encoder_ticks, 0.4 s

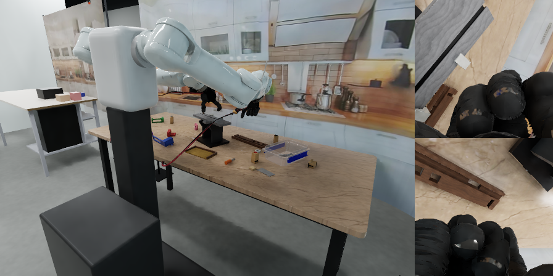R joints -38 -56 40 -61 -20 -7 49, 575 -164 160, -36 60 -71, -90 -3 43, 63, tips -29 -113 197, -27 -191 196, 6 -121 123, 17 -127 123, 27 -118 106. L joints 32 -72 -15 -93 74 8 -75, 506 15 195, 11 35 -93, 94 -35 -2, 83, tips -40 92 196, -36 190 200, 3 115 136, 20 117 137, 33 114 113. Camera -528 -766 485, 75 57 -34, 60 -80 0
1617,1407,2504,1359,1824,1969,2610,63,-29,-113,197,-27,-191,196,6,-121,123,17,-127,123,27,-118,106,2408,1227,1879,985,2895,2134,1200,83,-40,92,196,-36,190,200,3,115,136,20,117,137,33,114,113

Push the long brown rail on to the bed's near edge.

1606,1416,2430,1287,1664,2081,2546,61,-29,-113,197,-27,-191,196,6,-121,123,17,-127,123,27,-118,106,2408,1227,1879,985,2895,2134,1200,84,-39,93,196,-36,189,200,3,115,136,20,117,137,33,114,113
